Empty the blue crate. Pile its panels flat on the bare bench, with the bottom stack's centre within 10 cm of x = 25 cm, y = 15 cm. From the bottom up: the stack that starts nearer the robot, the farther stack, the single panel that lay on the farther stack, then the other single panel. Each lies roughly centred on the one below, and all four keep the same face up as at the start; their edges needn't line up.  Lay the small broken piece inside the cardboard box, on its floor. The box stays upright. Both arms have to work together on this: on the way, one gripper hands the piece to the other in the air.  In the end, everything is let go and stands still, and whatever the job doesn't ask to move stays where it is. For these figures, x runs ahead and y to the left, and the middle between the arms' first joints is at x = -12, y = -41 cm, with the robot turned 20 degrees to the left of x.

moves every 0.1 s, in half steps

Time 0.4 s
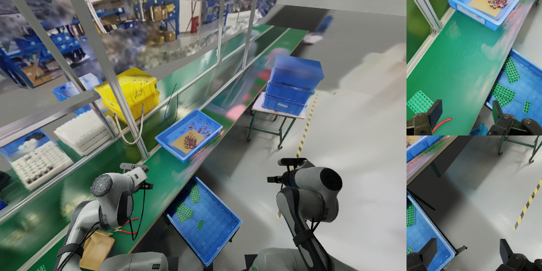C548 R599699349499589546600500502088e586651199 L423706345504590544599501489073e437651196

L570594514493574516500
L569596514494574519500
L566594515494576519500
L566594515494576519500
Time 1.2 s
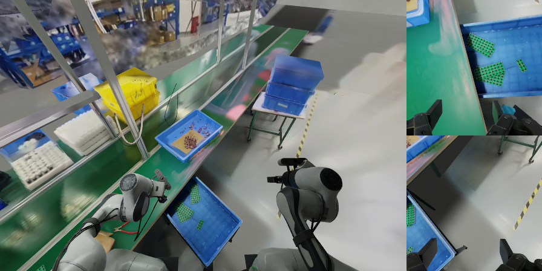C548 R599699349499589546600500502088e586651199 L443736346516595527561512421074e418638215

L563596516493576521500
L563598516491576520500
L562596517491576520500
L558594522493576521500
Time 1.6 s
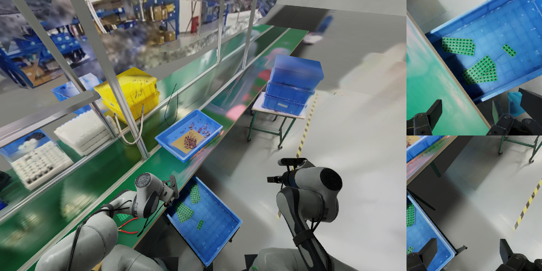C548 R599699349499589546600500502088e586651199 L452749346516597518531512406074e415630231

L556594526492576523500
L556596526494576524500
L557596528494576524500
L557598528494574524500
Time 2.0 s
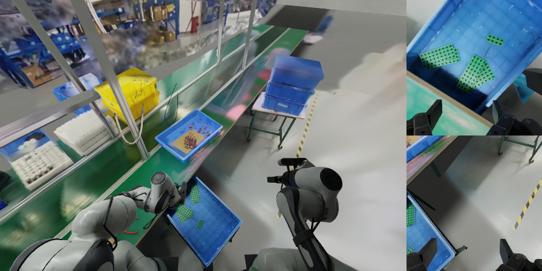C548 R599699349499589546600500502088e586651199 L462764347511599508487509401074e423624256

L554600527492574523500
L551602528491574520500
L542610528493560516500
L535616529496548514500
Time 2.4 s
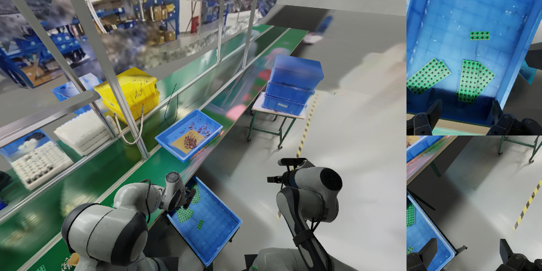C548 R599699349499589546600500502088e586651199 L469779348504600500454502411074e440626275

L517636530499530511500
L507650527500516509500
L496654524499508506500
L489650524
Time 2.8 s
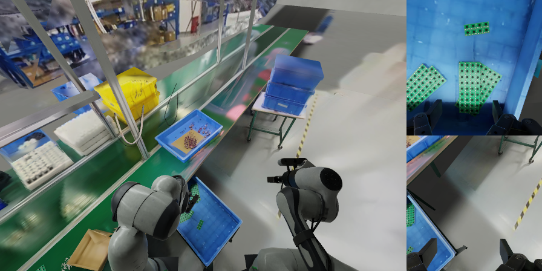C548 R599699349499589546600500502088e586651199 L470799350500600500446500416074e458635293

L487634523
L491620524
L495600522
L500586520
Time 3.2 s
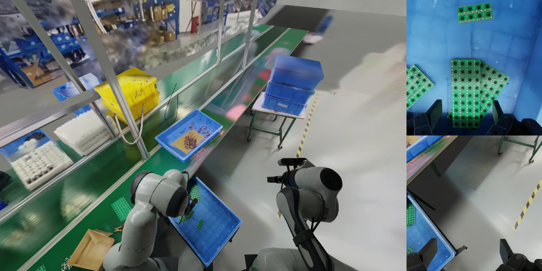C548 R599699349499589546600500502088e586651199 L467816352499600499445498416074e461647309

L504556515
L506530511
L509508509
L507496508
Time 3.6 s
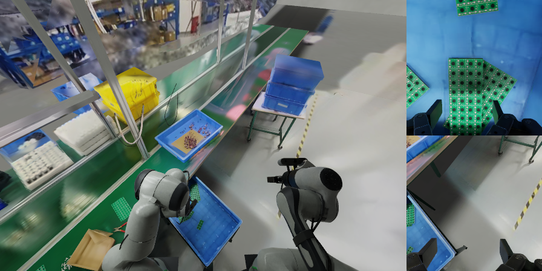C548 R599699349499589546600500502088e586651199 L467824353499600498446498416074e461654316

L508492506
L505492504
L505492504
L505492504
L505492504
L505492502
L505492502
L504492502
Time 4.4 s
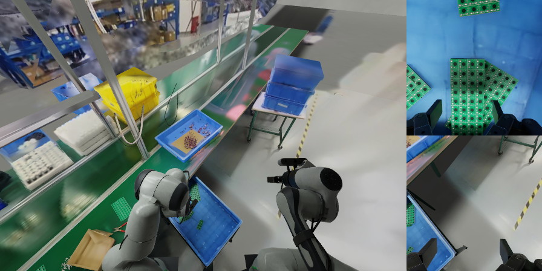C548 R599699349499589546600500502088e586651199 L467823353499600499445498416074e461654316

L504492502
L504492502
L504492502
L504492502
L504492502
L502494501
L502494501
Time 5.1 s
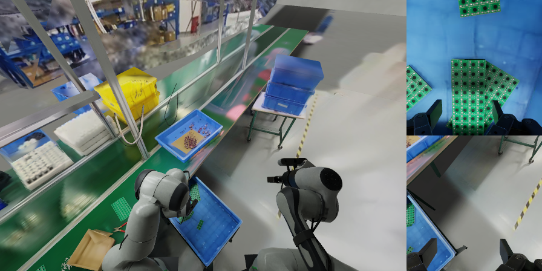C548 R599699349499589546600500502088e586651199 L468823353500600499445499416074e461654316

L500494500
L500494500
L500494500
L500494500
L497508503
L491520505
L491520505
L491532505
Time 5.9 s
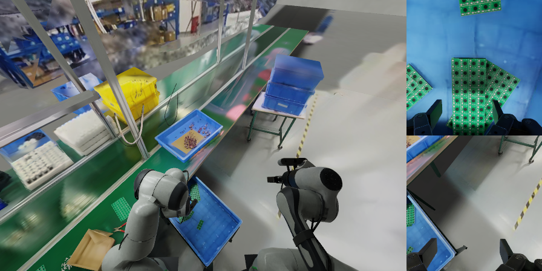C548 R599699349499589546600500502088e586651199 L467824354500600500445500416074e460655317

L491538505
L493542506
L493540506
L496538505
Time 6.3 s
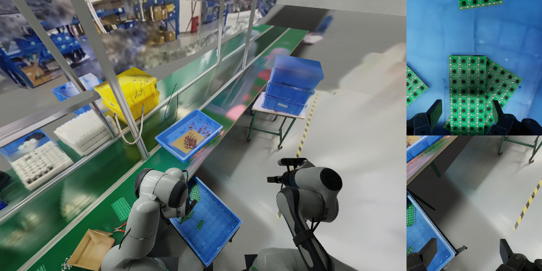C548 R599699349499589546600500502088e586651199 L466827354500600499446500416074e460658319

L498536505
L498532504
L498532504
L499532502
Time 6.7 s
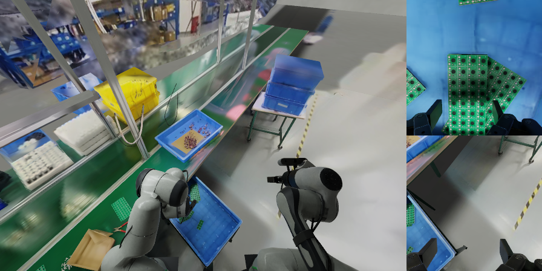C548 R599699349499589546600500502088e586651199 L466830355500600500446500416074e460660321

L499526502
L499522502
L499518502
L499514502
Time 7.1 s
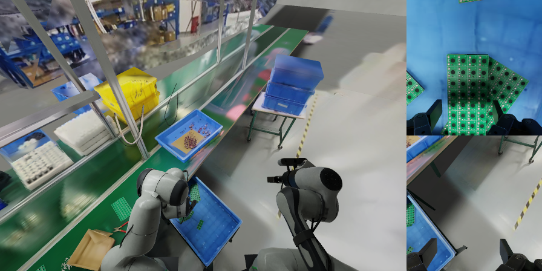C548 R599699349499589546600500502088e586651199 L466831355500600499446500416074e460661322

L498514499
L498514499
L498512499
L500510500
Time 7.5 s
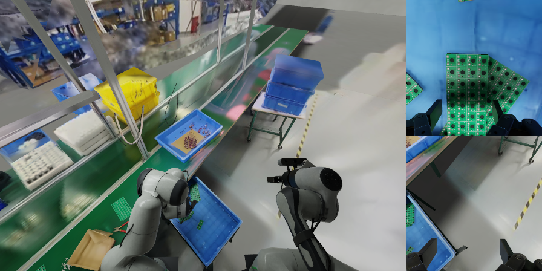C548 R599699349499589546600500502088e586651199 L466831355500600499446499416074e460662322

L500510500
L500508500
L500510500
L500510500
L500510500
L500510500
L500508500
L498508499
L498506499
L500504500
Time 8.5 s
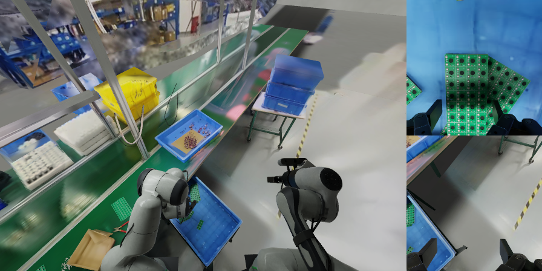C548 R599699349499589546600500502088e586651199 L466832355500600499445499416074e460663323

hold
hold
L500502500500500500470
L500502500500500500470
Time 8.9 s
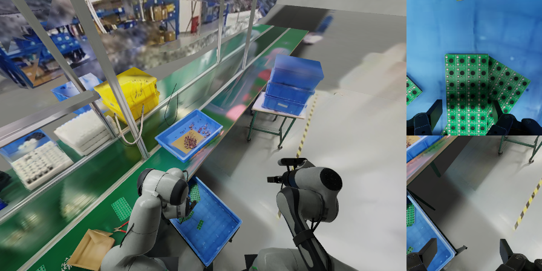C548 R599699349499589546600500502088e586651199 L466832355500600499445499417066e460663323

L500502500500500500470
L500502500500500500486
L500502500500500500486
L500502500500500500486
hold
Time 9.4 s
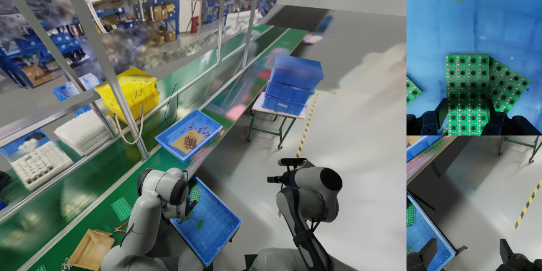C548 R599699349499589546600500502088e586651199 L466832355500600499444500417058e459663323

hold
hold
hold
hold
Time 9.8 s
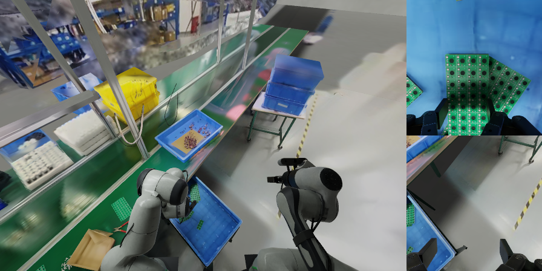C548 R599699349499589546600500502088e586651199 L466832355500600500444500417058e459663323

hold
hold
hold
hold
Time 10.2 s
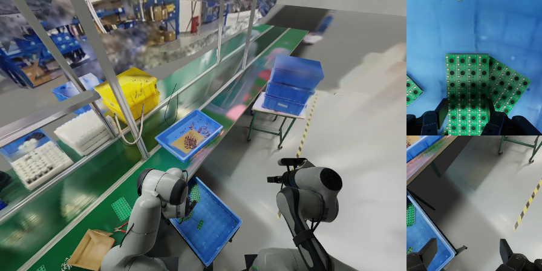C548 R599699349499589546600500502088e586651199 L466832355500600500445500417058e459662323

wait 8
L499484497
L499466497
L515442487
L528420478
L544382465
L558348454
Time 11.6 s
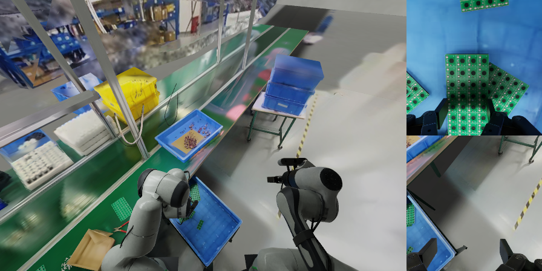C548 R599699349499589546600500502088e586651199 L468829354500600500445500416058e461660321

L549316456
L536298459
L516290465
L503292470
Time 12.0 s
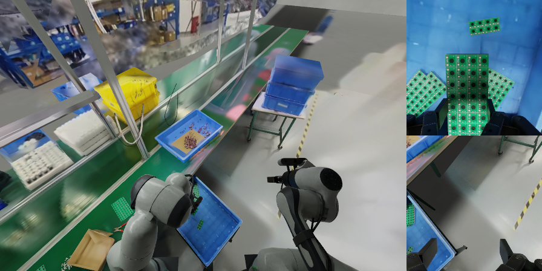C548 R599699349499589546600500502088e586651199 L475805353497600501444499417058e463641299

L474310484498498495490
L453328496497498492490
L422374517496498489490
L401414534496500489490
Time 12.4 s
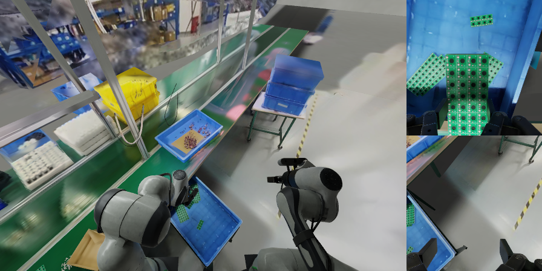C548 R599699349499589546600500502088e586651199 L466784357497600501446499416058e450629284

L388452548497502492490
L381476558496506494490
L383486570496506494490
L386492582496504494490
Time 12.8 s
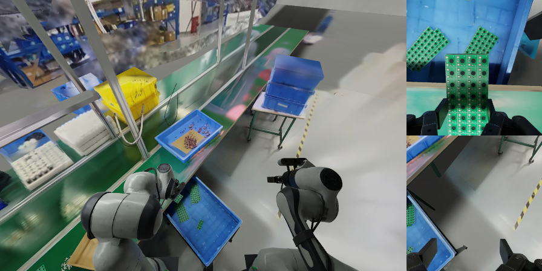C548 R599699349499589546600500502088e586651199 L445781366498600501446500416058e444629286

L387496589496504494490
L388500592495504496490
L392502593496504494490
L398502594496504494490
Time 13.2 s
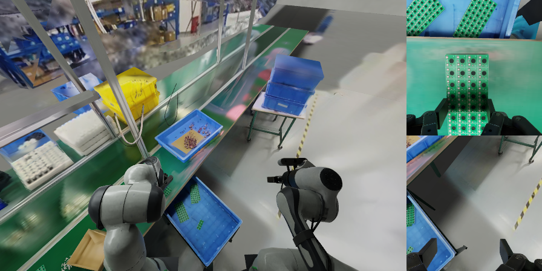C548 R599699349499589546600500502088e586651199 L427782376497600500446498416058e444632294

L419510582499504493490
L439516571500504491490
L472530551500504491490
L497538536501504489490
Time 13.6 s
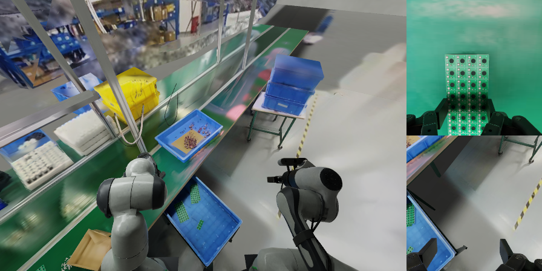C548 R599699349499589546600500502088e586651199 L412786385495600500446497416058e442638304

L513538524501504489490
L520532520502504490490
L517520521504504491490
L515510520504502491490e480508511
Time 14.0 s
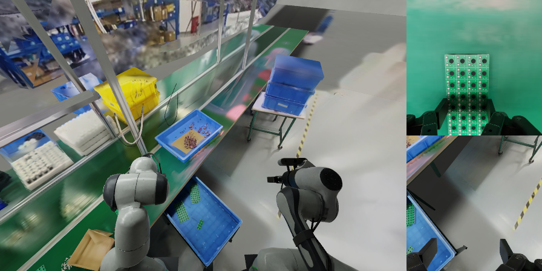C548 R599699349499589546600500502088e586651199 L412794386496600498445496416058e442643311

L515498520504502491490e479500502
L513498515503502493490
L513496510502504495490
L512496508502504496490
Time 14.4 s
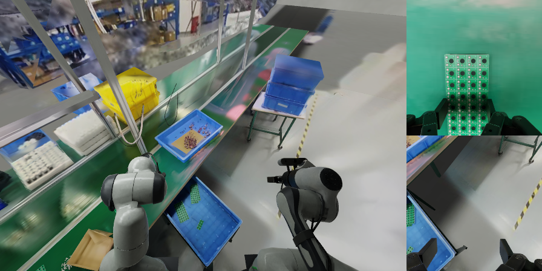C548 R599699349499589546600500502088e586651199 L412794387498600499446498416058e440644311

L513496506502504496490
L513496506502504496490
L513496506502504496490
L513496506502504496490
L513496506502504496490
L513496506502504496490
L513496506502504496490
L513496506502504496490
L513496506502504496490
L513496506502504496490
L513496506502504496490
L513496506502504496490
L513496506502504496490
L513496506502504496490
L513496506502504496490
L513496506502504496490
L513496506502504496490
L513496506502504496490
L513496506502504496490
L513496506502504496490
L513496506502504496490
L513496506502504496490
L513496506502504496490
L513496506502504496490
L513496506502504496490
L513496506502504496490
L513496506502504496490
L513496506502504496490
L513496506502504496490
L513496506502504496490
L513496506502504496490
L513496506502504496490
L513496506502504496490
L513496506502504496490
L513496506502504496490
L513496506502504496490
L513496506502504496490
L513496506502504496490
L513496506502504496490
L513496506502504496490
L513496506502504496490
L513496506502504496490
L513496506502504496490
L513496506502504496490
L513496506502504496490
L513496506502504496490
L513496506502504496490
L513496506502504496490
L513496506502504496490
L513496506502504496490
L513496506502504496490
L513496506502504496490
L513496506502504496490
L513496506502504496490
L513496506502504496490
L513496506502504496490
L513496506502504496490
L513496506502504496490
L513496506502504496490
L513496506502504496490
L513496506502504496490
L513496506502504496490
L513496506502504496490
L513496506502504496490
L513496506502504496490
L513496506502504496518
L513496506502504496518
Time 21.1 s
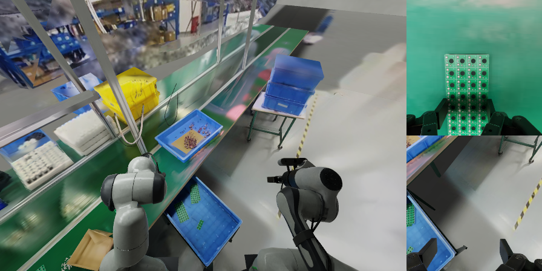C548 R599699349499589546600500502088e586651199 L412794387499600499446498416062e440644311

L513496506502504496518
L510494507502504496510
L505490509
L500488509
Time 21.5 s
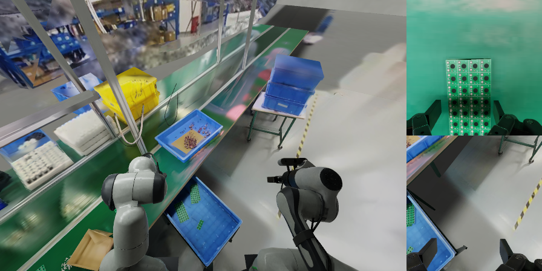C548 R599699349499589546600500502088e586651199 L414795387499600498445498416076e440644312

L499488508
L499488506
L499488506
L502490505
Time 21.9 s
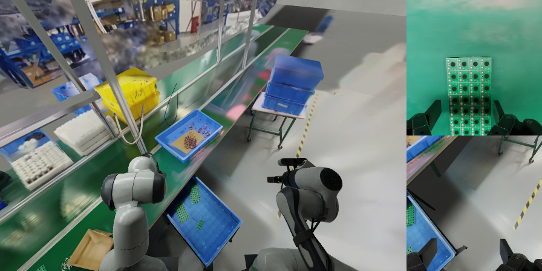C548 R599699349499589546600500502088e586651199 L414795388499600499445498417076e440644312

L503490503
L503458503501500498512
L504424502501500498512
L546412495501512498511
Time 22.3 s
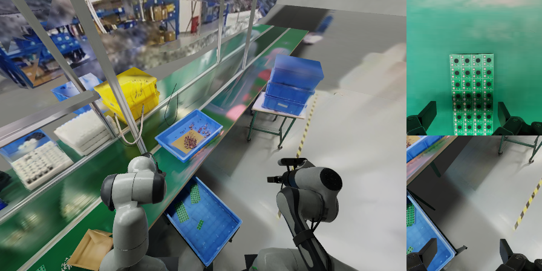C548 R599699349499589546600500502088e586651199 L413794389499600500445499417087e440644311

L591408484499524497500
L638426473499534497500
L661450459497538497500
L667468451496540498500
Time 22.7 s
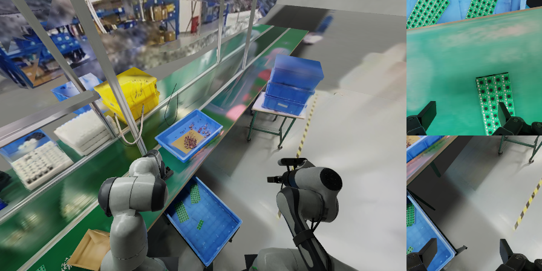C548 R599699349499589546600500502088e586651199 L428784391500600501432501427087e443638304

L664476449496542500500
L658476453497542501500e515476456
L653474458499542502500e513478462
L651474459500542500500
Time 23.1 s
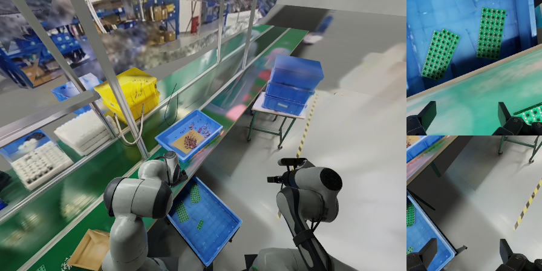C548 R599699349499589546600500502088e586651199 L458784386500600500415500448087e449637301

L647472462500542500500
L643476466500542500500
L646480470499546502500
L629516482499542502500
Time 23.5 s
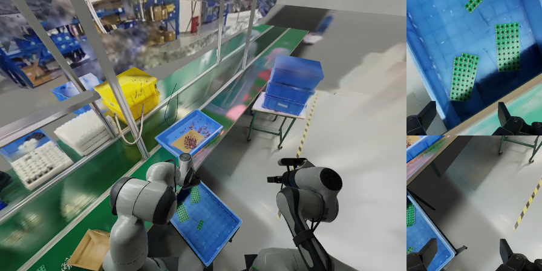C548 R599699349499589546600500502088e586651199 L481783381501600500405501467087e453637299

L610554491498540504500
L557606504498526504500
L515642520500516504500
L486656526500508504500e523596603
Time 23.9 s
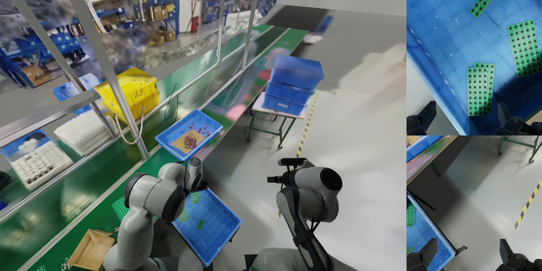C548 R599699349499589546600500502088e586651199 L492793379501600500402501480087e459642304

L477652527e512598600
L482632525
L487612525
L495592520
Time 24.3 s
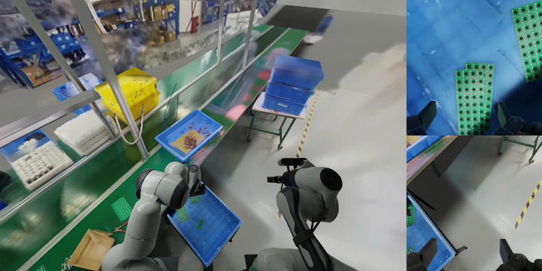C548 R599699349499589546600500502088e586651199 L488817381500600499402500481087e461658319

L501578518
L502548514
L501524512e495522515
L499504511
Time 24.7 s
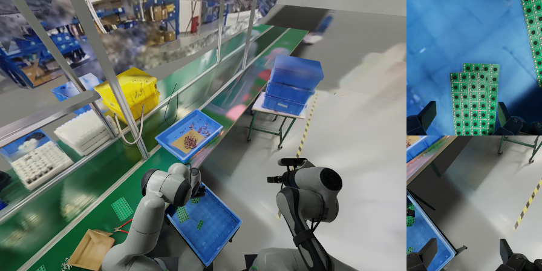C548 R599699349499589546600500502088e586651199 L489826382500600499402500482087e463665323

L499492508
L497488507
L498490505
L498490504
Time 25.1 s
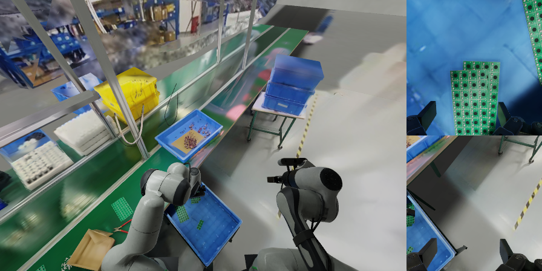C548 R599699349499589546600500502088e586651199 L489826383501600499402500482087e462666324

L499490502
L497492501
L497492501
L497492503
L497492503
L497492503
L497492503
L497492503
L496492500
L496492500
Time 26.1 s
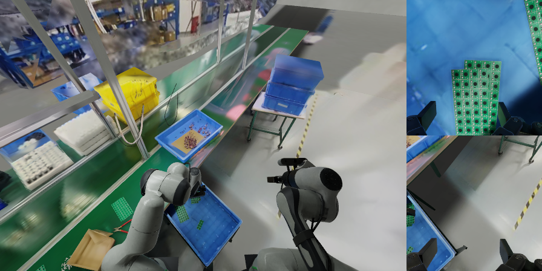C548 R599699349499589546600500502088e586651199 L489826383500600500402500482087e462666324

L496492498
L496492498
L491508500
L486518502
L483526503
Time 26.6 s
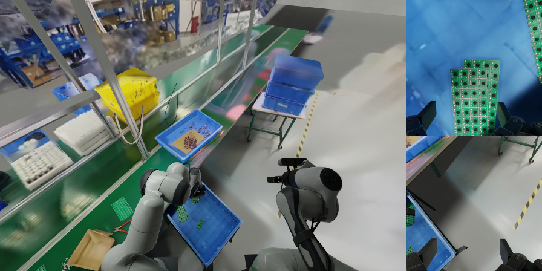C548 R599699349499589546600500502088e586651199 L488827384500600500402500481087e461666324

L482534505
L488536508
L491534509
L494532508
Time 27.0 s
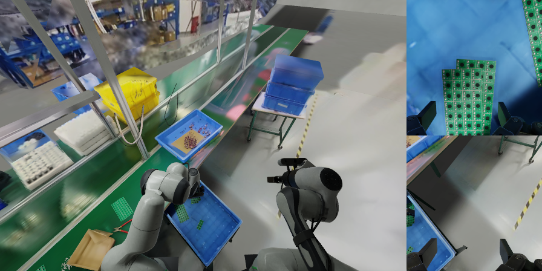C548 R599699349499589546600500502088e586651199 L486830384500600499402499480087e461668326

L496526509
L497526507
L499526508
L499524506e492520512
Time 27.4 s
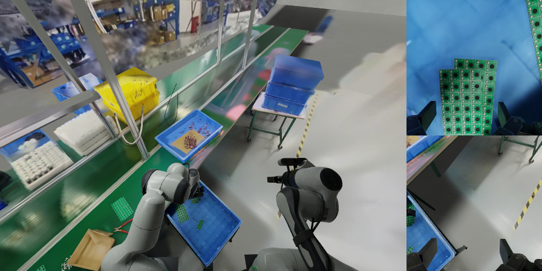C548 R599699349499589546600500502088e586651199 L486833384500600499402499481087e461671327

L498518505e493518510
L499514506
L500510504
L503508503
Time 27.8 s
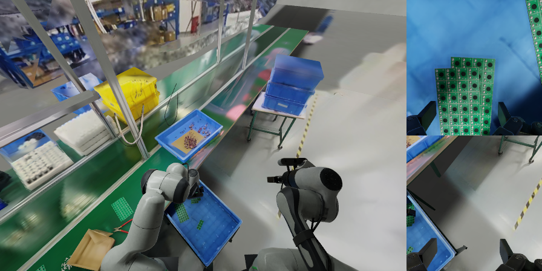C548 R599699349499589546600500502088e586651199 L485834384499600499402499481087e460672328

L504508502
L504508502
L504508502
L504508502
L502508501
L501504503
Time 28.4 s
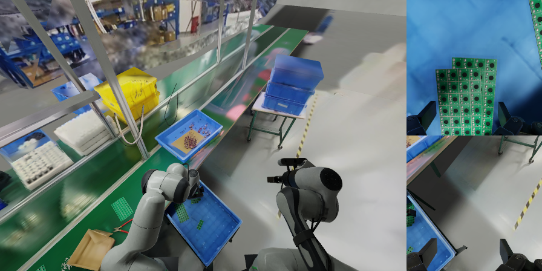C548 R599699349499589546600500502088e586651199 L486834384500600499402500481087e460672328

hold
hold
hold
L500496500500500500491
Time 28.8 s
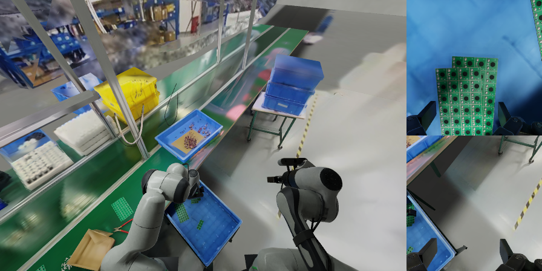C548 R599699349499589546600500502088e586651199 L486835385500600500402500481087e460673328

L498496499500500500491
L499494497500500500485
L499492497500500500493
L499492497500500500486
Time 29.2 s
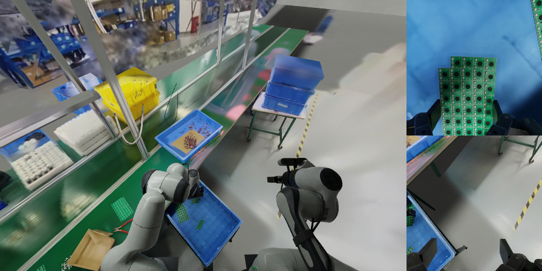C548 R599699349499589546600500502088e586651199 L486835385500600500402500481072e460673328

L499490497500500500492
L499490497500500500474
L497492497500500500481
L497492497500500500482
